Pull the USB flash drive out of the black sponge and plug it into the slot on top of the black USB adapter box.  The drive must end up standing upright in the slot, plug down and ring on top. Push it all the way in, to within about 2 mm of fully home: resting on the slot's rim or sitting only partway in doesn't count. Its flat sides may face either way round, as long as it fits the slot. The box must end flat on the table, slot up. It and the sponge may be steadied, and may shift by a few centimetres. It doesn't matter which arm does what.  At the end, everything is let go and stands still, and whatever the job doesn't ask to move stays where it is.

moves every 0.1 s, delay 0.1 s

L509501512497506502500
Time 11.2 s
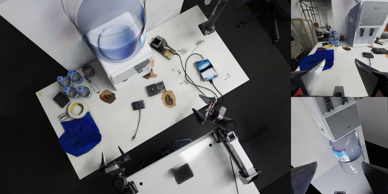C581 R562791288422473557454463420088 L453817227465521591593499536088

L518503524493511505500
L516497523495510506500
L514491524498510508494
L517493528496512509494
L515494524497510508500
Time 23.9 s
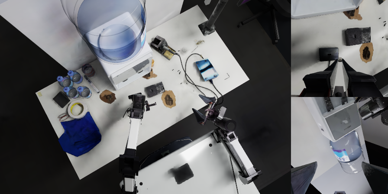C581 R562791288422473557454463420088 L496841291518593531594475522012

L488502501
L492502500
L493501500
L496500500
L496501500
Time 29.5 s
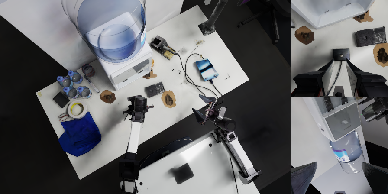C581 R562791288422473557454463420088 L488837289494593536598498521033

L499470479
L500485486
L500495492
L500501497
hold
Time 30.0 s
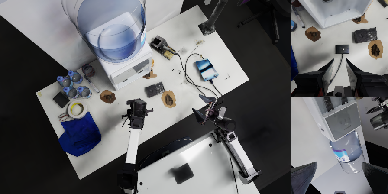C581 R562791288422473557454463420088 L488827283494593536598498521033

hold
hold
hold
hold
hold
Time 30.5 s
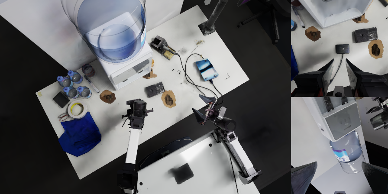C581 R562791288422473557454463420088 L488827283494593535598499521033

hold
hold
hold
hold
hold
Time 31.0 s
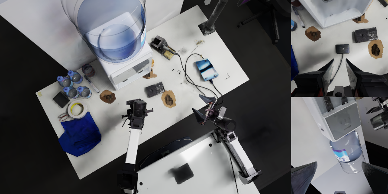C581 R562791288422473557454463420088 L488827283494593535598499521033

hold
hold
hold
hold
hold
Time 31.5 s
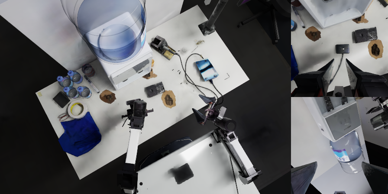C581 R562791288422473557454463420088 L488827283494593535598499521033

done
